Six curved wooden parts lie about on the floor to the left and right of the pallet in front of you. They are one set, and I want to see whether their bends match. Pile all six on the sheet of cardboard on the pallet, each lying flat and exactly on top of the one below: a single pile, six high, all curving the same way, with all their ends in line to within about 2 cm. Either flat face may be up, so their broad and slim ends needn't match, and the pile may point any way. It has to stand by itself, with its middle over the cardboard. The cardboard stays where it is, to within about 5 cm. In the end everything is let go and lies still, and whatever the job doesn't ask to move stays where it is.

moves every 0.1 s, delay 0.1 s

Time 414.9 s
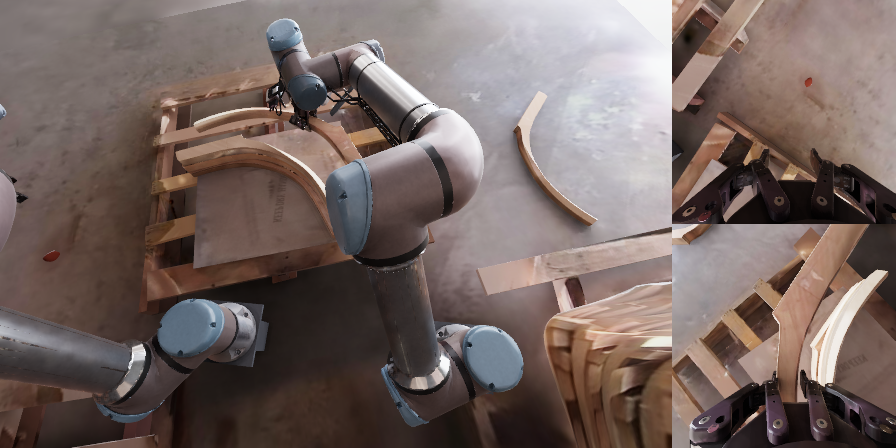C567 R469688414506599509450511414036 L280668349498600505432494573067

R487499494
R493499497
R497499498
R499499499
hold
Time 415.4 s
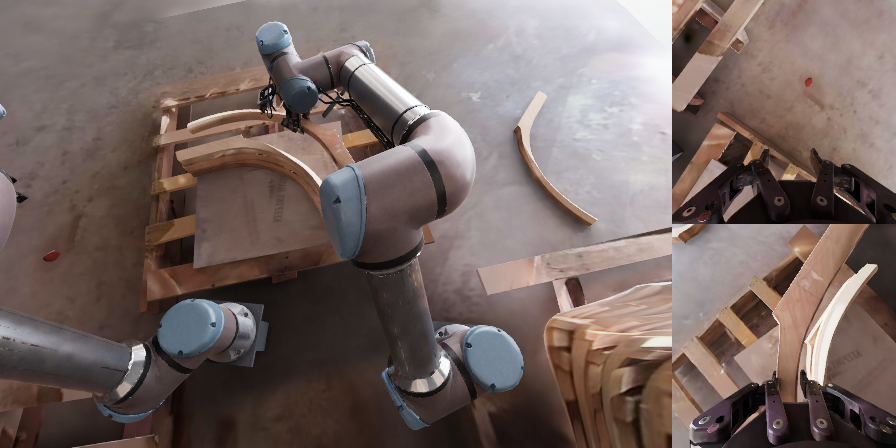C567 R465688412506599509450511414036 L280668349498600505432494573067

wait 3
R496500498
R491501495
R476504487
R462507479
R452515474
R446521470500499499490
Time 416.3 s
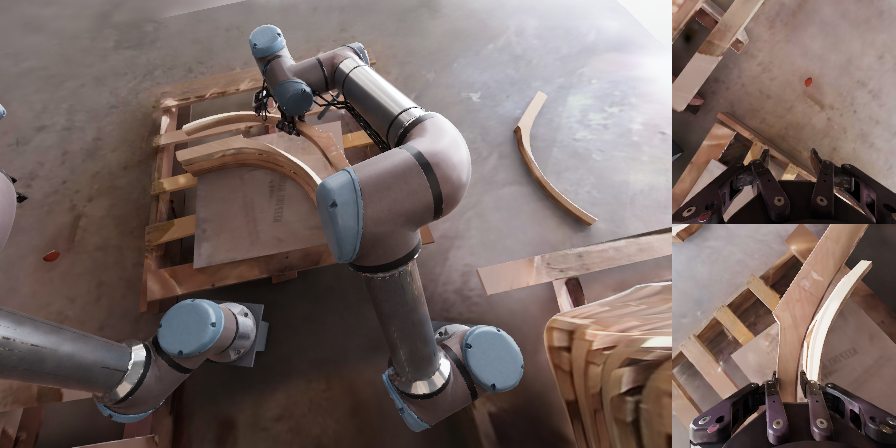C567 R460689410506599509450511414036 L280668349498600505432494573067

R452528474
R459533478
R472533485
R482531491
R490526495
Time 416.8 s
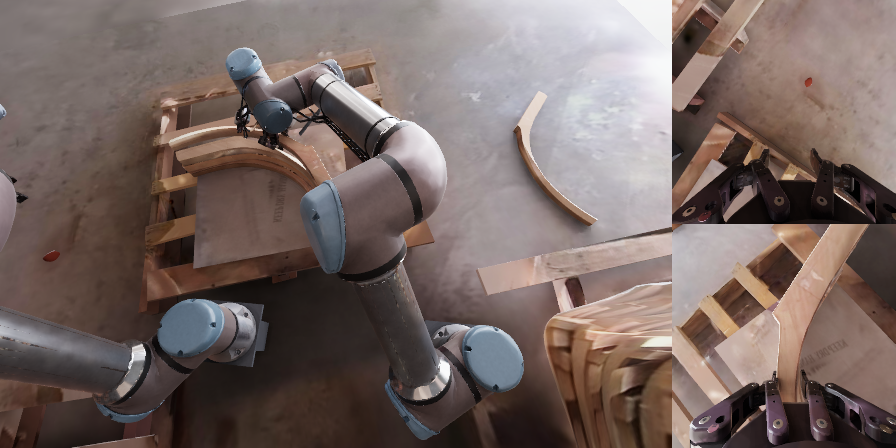C567 R447698403507599509450511414036 L280668349498600505432494573067

R495523497
R497516498
R499511499
R499507499
R500504500
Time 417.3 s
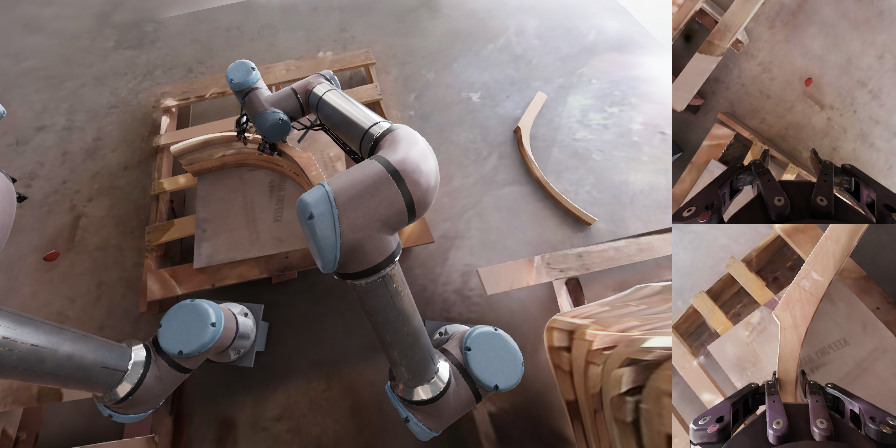C567 R445702402507599509450511414036 L280668349498600505432494573067

R500502500
R500501500
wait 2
R499500500
R499501499
hold
R499502500
R499503500
R500502500
R500503500
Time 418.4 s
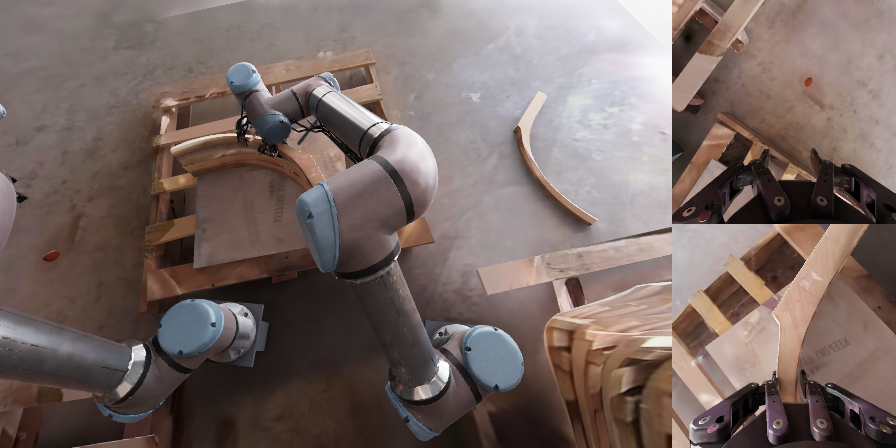C567 R445704402507599509450511414036 L280668349498600505432494573067

R500503500
R500502500
R500503500
R500500500
hold
R501499500
hold
R501499500500500500530
R500499499500500500530
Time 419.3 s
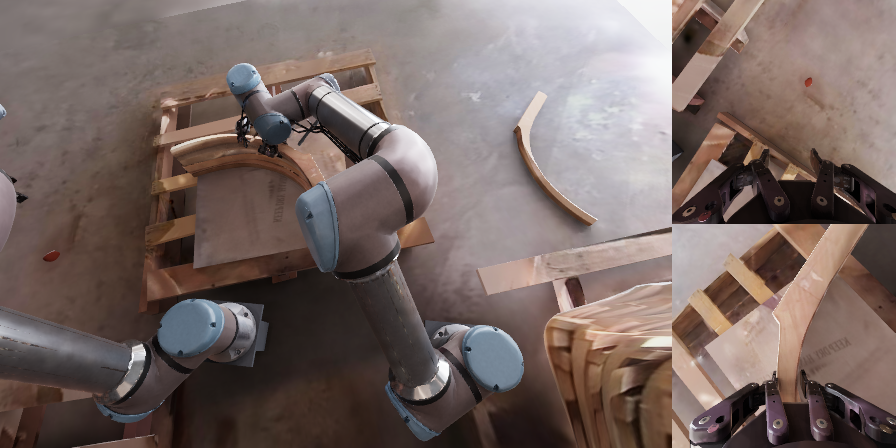C567 R445704402507599509450511414036 L280668349498600505432494573067

R500499499500500500530
R500499499500500500530
R500499500500500500525
R500498500500500500510
hold
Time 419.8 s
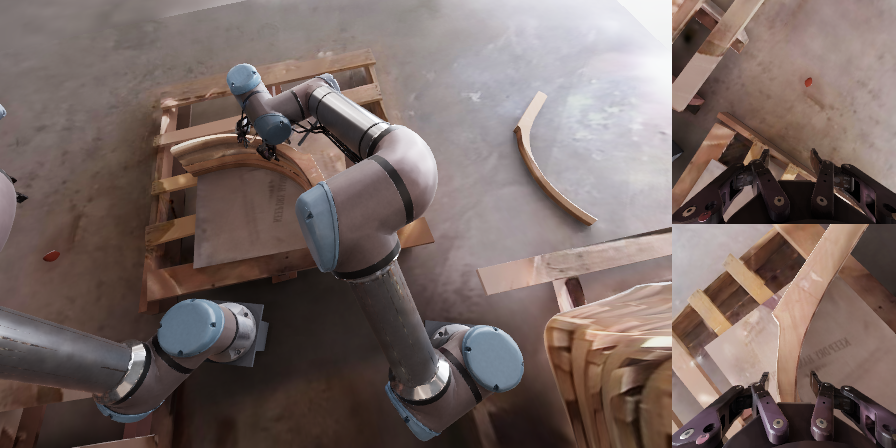C567 R445705402507599509450511414065 L280668349498600505432494573067

hold
hold
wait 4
R500493500
R500487500
R501470500
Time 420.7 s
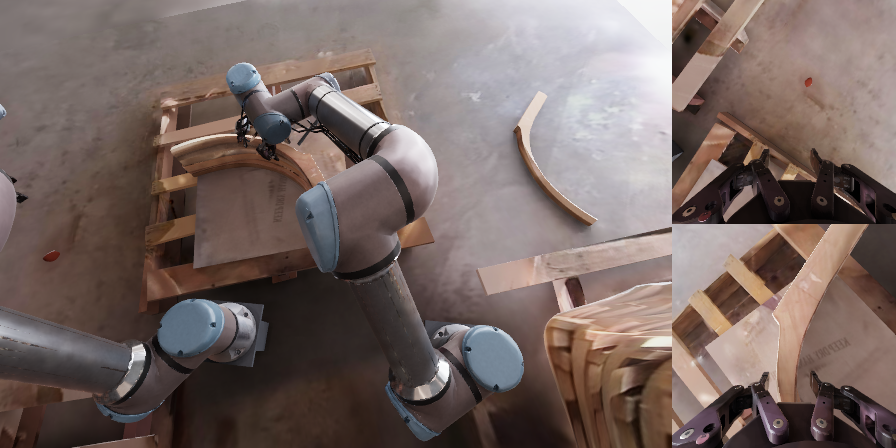C567 R445704402507599509450511414066 L280668349498600505432494573067

R502453500
R520440504
R537431508500498500500
R564446515500495500500
R584463519499492500500
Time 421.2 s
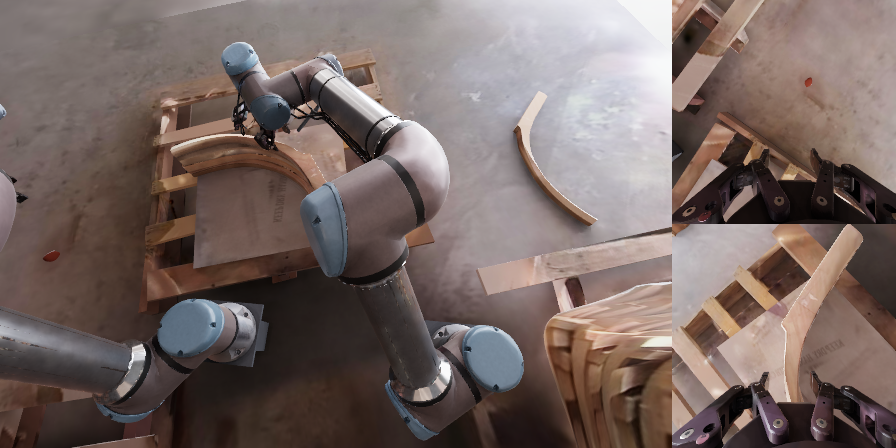C567 R449690403507599509451511414066 L280668349498600505432494573067

R597488521499487499500
R605507522498483499500
R607519523498478499500
R607526523498475498500
R607530522498472498500
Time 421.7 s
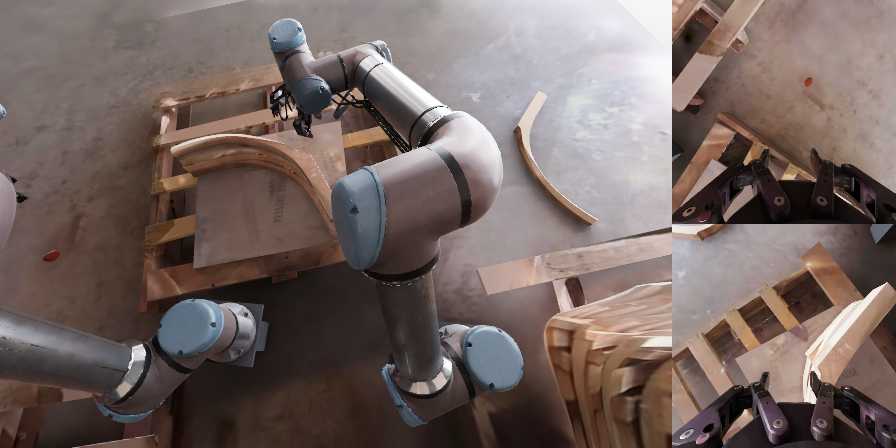C567 R480686409506599509466510406066 L280668349498600505432494573067

R606532522498470498500
R606532522498469498500
R606533522498468498500
R606533522498467497500
R606533522499467497500
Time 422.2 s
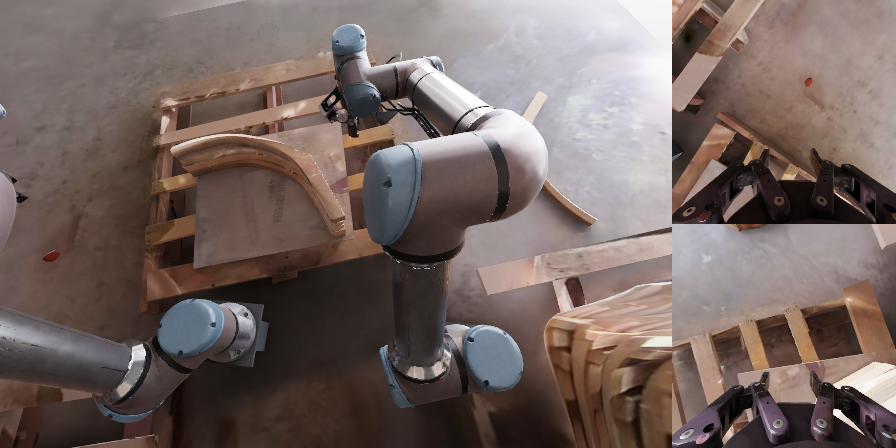C567 R512695415505599509497509400066 L280668349498600505432494573067

R605533522499467497500
R605533522499467497500
R605534522499467497500
R605535522499467497500
R606535522499467497500
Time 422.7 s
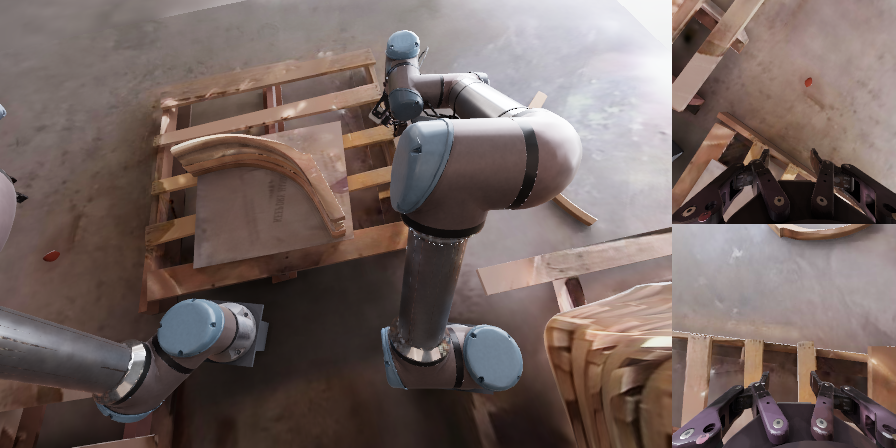C567 R544704422505599510532508405066 L280668349498600505432494573067

R606535521499467497500
R606535521499467497500
R606535521500467497500
R606534522500467497500
R606534523501467497500
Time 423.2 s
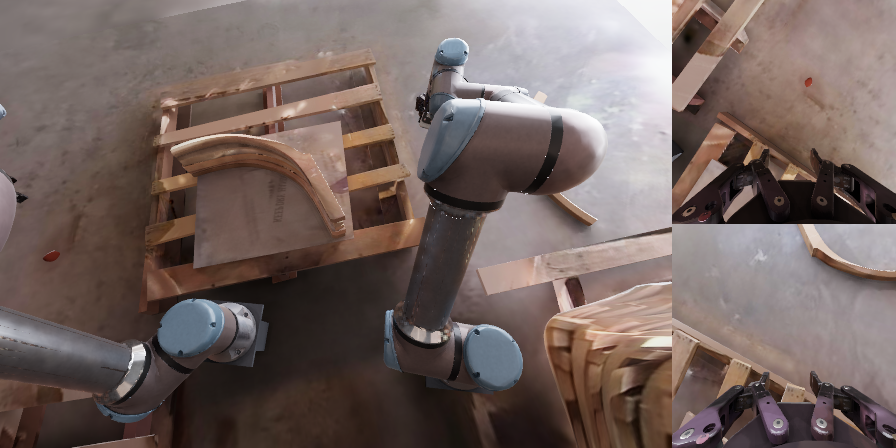C567 R573712427505599511559506420066 L280668349498600505432494573067

R605534523501467497500
R605534523501467497500
R605534522501468497500
R606534522501468497500
R606534522501468497500
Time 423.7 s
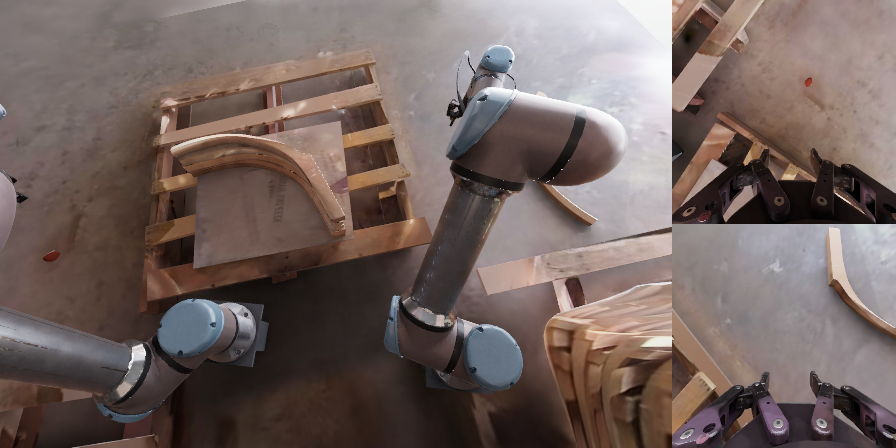C567 R604721433504599513583504445066 L280668349498600505432494573067

R606534522502468498500
R606535522502469498500
R607536522502471498500
R608537522501474499500
R608538522501478499500
